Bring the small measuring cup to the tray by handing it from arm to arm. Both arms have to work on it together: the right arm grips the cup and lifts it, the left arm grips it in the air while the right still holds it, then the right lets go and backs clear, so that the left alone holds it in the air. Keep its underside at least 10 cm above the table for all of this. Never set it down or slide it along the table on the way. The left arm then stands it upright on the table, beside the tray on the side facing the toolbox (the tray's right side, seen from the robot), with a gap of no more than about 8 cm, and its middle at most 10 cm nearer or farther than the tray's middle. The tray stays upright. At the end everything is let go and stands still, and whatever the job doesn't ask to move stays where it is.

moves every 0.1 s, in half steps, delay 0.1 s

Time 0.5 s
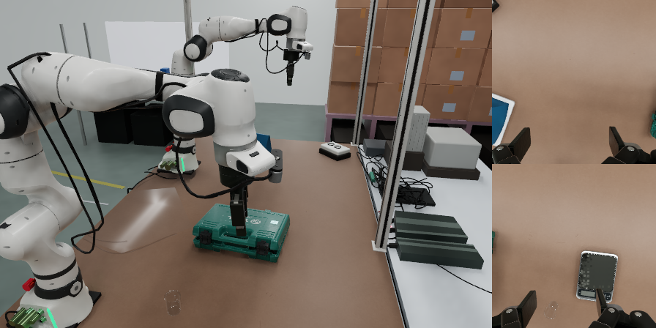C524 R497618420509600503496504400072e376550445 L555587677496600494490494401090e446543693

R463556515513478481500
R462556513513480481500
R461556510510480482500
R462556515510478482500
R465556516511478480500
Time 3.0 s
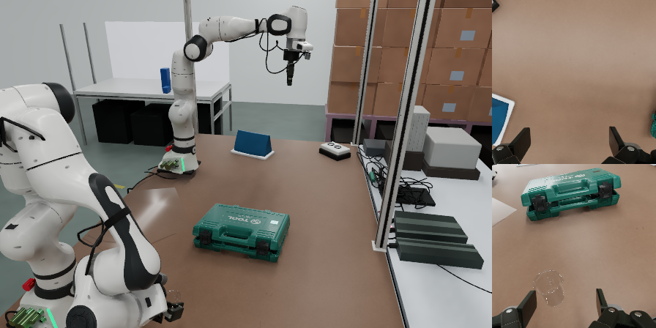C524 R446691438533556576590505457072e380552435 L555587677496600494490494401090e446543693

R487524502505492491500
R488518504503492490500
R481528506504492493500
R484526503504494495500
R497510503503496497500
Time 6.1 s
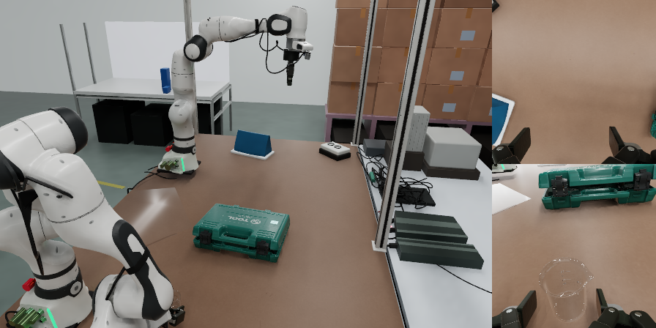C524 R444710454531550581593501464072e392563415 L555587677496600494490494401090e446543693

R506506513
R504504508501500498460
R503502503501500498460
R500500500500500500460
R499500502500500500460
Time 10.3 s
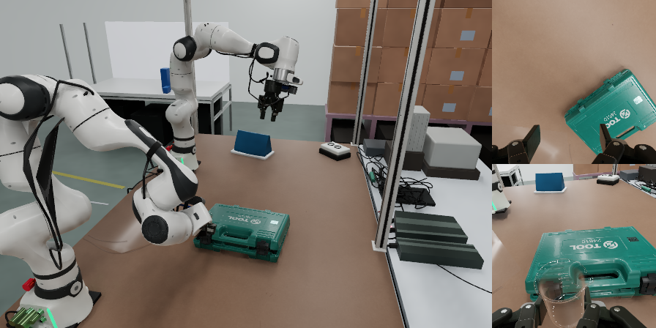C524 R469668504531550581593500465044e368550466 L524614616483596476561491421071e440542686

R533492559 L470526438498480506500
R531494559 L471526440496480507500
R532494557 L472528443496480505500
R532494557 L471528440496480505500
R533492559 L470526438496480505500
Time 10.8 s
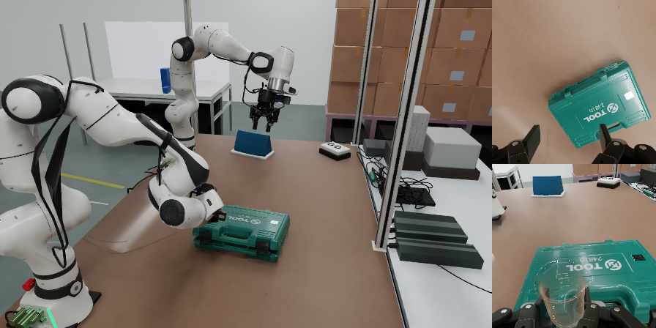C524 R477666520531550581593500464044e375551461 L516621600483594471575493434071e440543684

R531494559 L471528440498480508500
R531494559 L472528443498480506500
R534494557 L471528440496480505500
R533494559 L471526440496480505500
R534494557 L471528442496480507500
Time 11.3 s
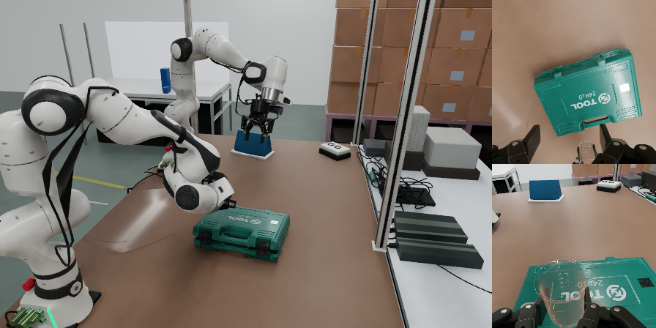C524 R484664536531550581593500464044e387553454 L508628585483592466586496449071e440543681

R532494557 L473528441498480508500
R534492557 L471528440498480506500
R531494559 L472526438497484503500
R531494554 L472524443497486503500
R521498532 L484518465499492504500
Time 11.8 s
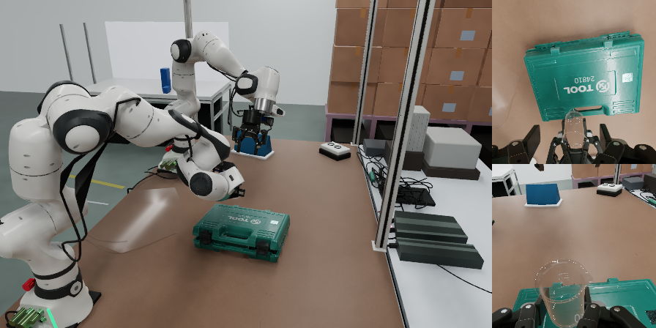C524 R492662552531550581593501464044e400558449 L501635570485591461593500463071e442544678

R515498518 L488514473
R511500512 L488510473
R511498518 L485512468
R512500514 L490512473
R508500507 L498506487
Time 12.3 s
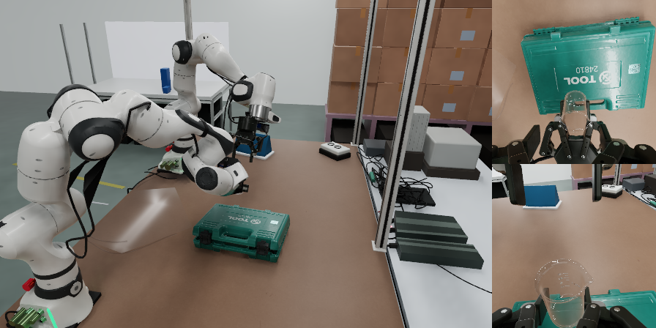C524 R495661557531550581593501464044e406561449 L497638563484591461593501464071e444546676

R504502499 L496504488
L494506485
L494508485
L496508486
L496504486
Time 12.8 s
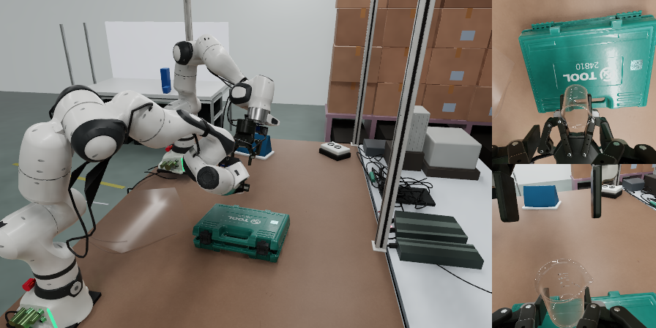C524 R495661557531550581593501464044e406561449 L496640560484591461593501464071e445547674

L494504485
L497504491
hold
hold
hold
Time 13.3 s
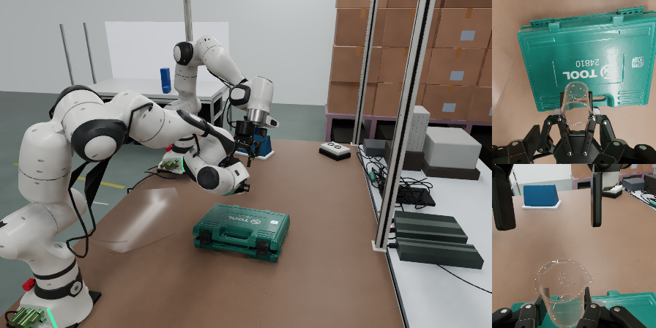C524 R495661557531550581593500464044e406561449 L495640558484591461593501464071e446547673

L500516494
L500530487
L500540481
L499534483
L498524487
L499518489
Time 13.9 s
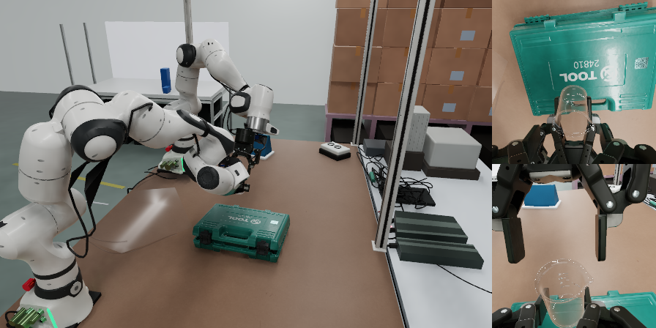C524 R495661557531550581593500464044e406561449 L495648555484591461593501464071e449550671

L501512492
L500510494
L499510496
L498514493
L501516492
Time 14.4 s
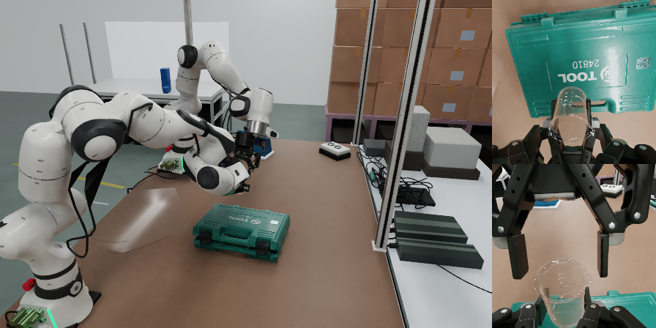C524 R495661557531550581593500464044e406561449 L495651554484591461593501464071e451551669

L501514492
L499508496
L499502497500500500460
L500500500501500498460
L500500500501500498460
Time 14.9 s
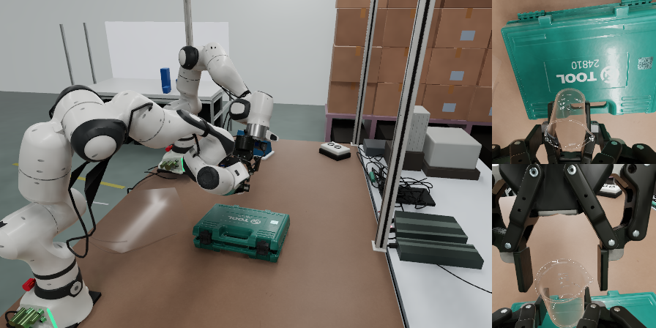C524 R495661557531550581593500464044e406561449 L495653553484591461593501464063e452552668

L500500500500500500460
L500500500500500500460
L500500500500500500460
L500500500500500500460
hold
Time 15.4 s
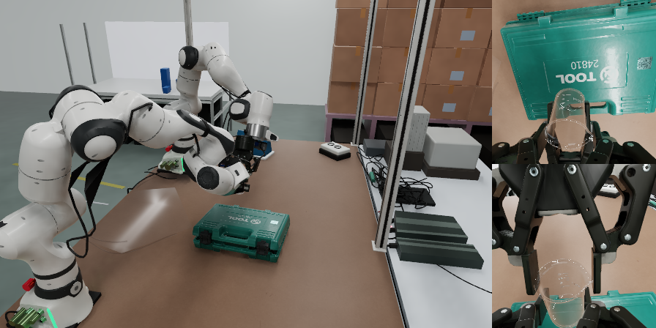C524 R495661557531550581593500464044e406561449 L495653553485591461593500464056e452552668

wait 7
R500500500500500500528
R500500500500500500528
R500500500500500500528
R500500500500500500521
R500500500500500500512
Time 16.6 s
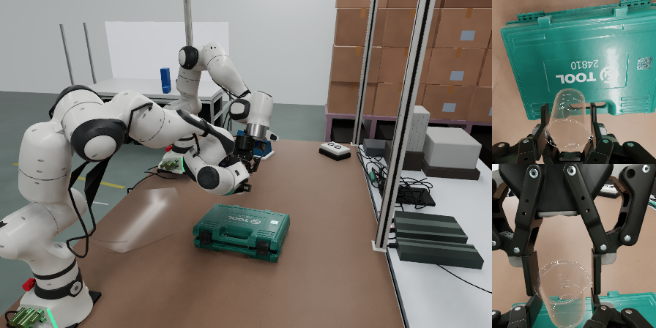C524 R495661557531550581593500464070e406561449 L495653553485591461593500464056e452552668

hold
hold
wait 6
R493500483
R488500467
R479500449
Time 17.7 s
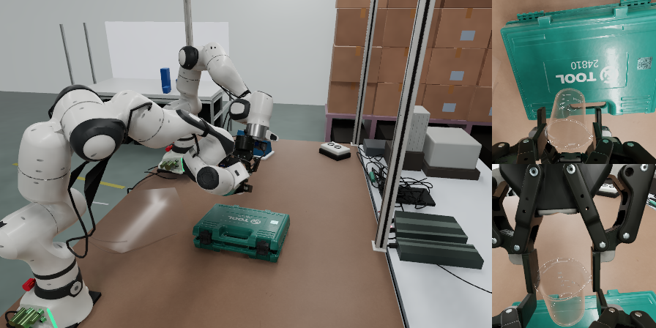C524 R494661554531551581593500464072e403560450 L495653553485591461593500464056e452552668

R476498444
R474500443
R478498446
R485498468
R487498475
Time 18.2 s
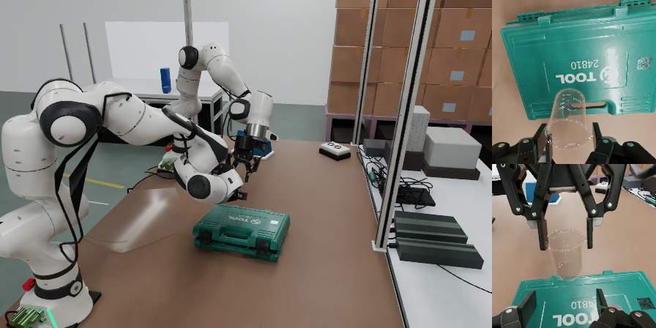C524 R489661541531550581593500464072e392554451 L495653553485591461593500464056e452552668

R487500475
R487500468
R489498475
R496498488
R496498488
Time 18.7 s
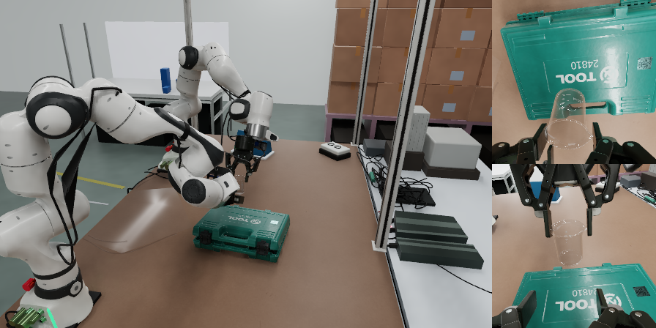C524 R487661535531550581593500464072e386552454 L495653553485591461593500464056e452552668

R496498488
R495498484
R494500485
R494500485
R495500490
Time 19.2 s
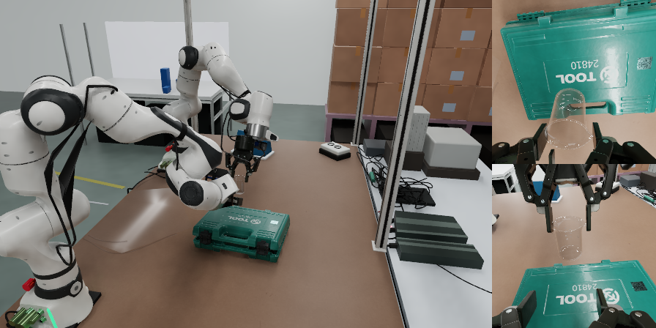C524 R486661532531550581593500464072e384552455 L495653553485591461593500464056e452552668

R499498496
hold
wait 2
L500502519500506500490
L500504538500512500490
L503506562500516500490
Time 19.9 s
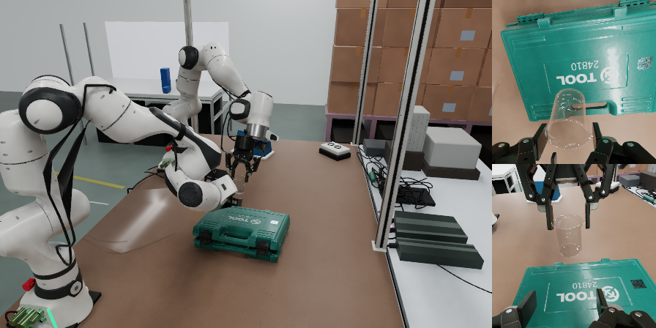C524 R485661531531550581593500464072e383551456 L495654556483591462592500460056e451551669

L502506570500520500490
L500506571500522500490
L500506570499522502490
L500506570499520502490
L500508570500520500490
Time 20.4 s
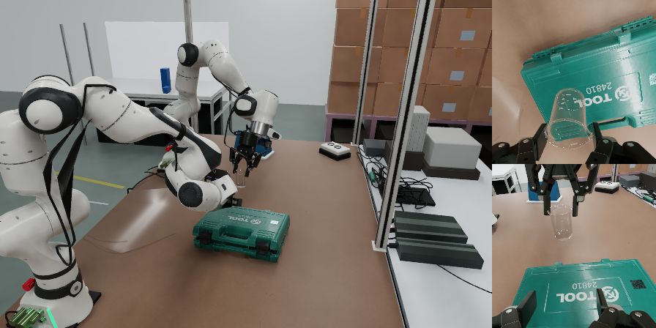C524 R485661531531550581593500464072e383551456 L496655572476591465583500445056e450548674

L500508570500522500490
L500508570500522500490
L504508571500520500490
L502508570500520500490
L500506570500522500490
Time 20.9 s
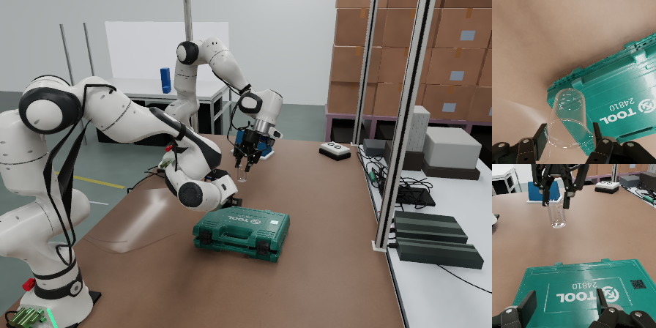C524 R485661531531550581593500464072e383551456 L497658590470590470571500429056e447546678

L502506572502522501490
L504508573502520501490
L502508572500520500490
L502508572501522498490
L502506572503522499490
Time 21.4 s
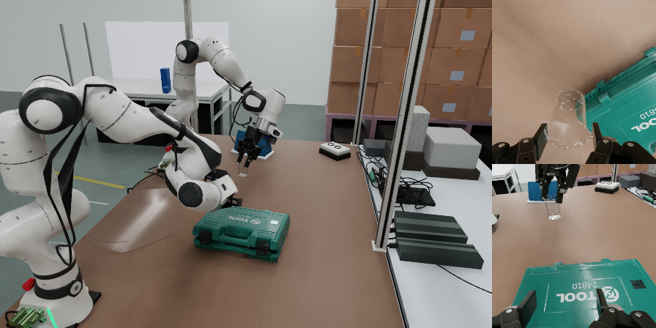C524 R485661531531550581593500464072e383551456 L498660610464590477554500416056e445545682

L502506570502522501490
L504508571500522500490
L504510573500520500490
L502506572503520499490
L500506571502522501490
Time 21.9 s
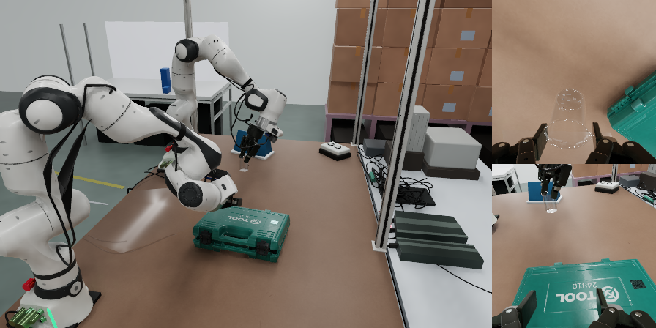C524 R485661531531550581593500464072e383551456 L499662626461590484538500407056e443543684

L502506572500522500490
L504508573500520500490
L504508573501520498490
L502508570502522501490
L502508570502522501490
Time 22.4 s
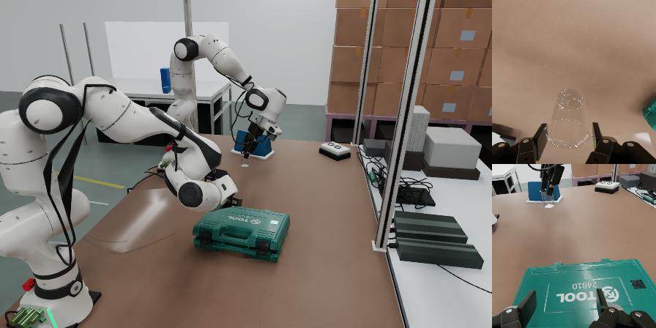C524 R485661531531550581593500464072e383551456 L500664645458590493517499401056e440542687

L504508573502522501490
L502506572501520498490
L500506571501520498490
L502506572501522498490
L504508573500522500490
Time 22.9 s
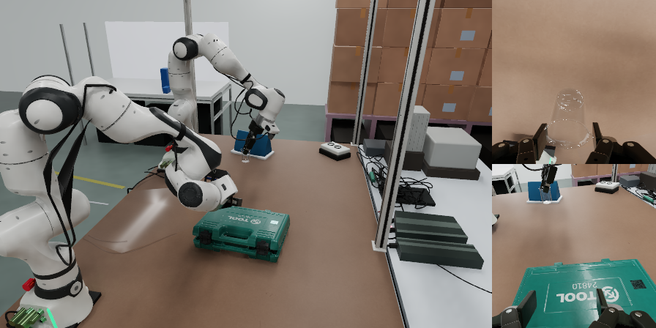C524 R485661531531550581593500464072e383551456 L500666662458591500499500400056e438541689

L504508571500520500490
L504508571502520501490
L502508570503522499490
L502508570501522498490
L502508572501522498490
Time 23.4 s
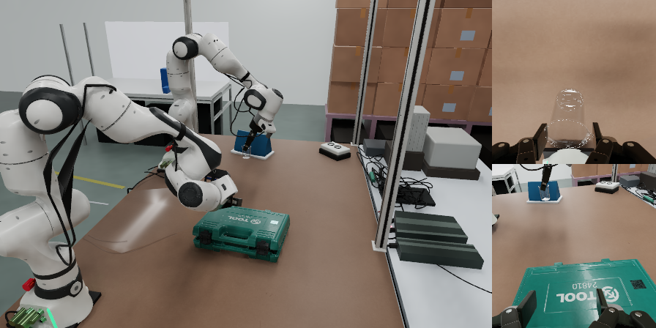C524 R485661531531550581593500464072e383551456 L501668681458590509477500403056e435541691

L503508575500522500490
L504508571500520500490
L504508571501520498490
L504508573501522498490
L502508572503522499490
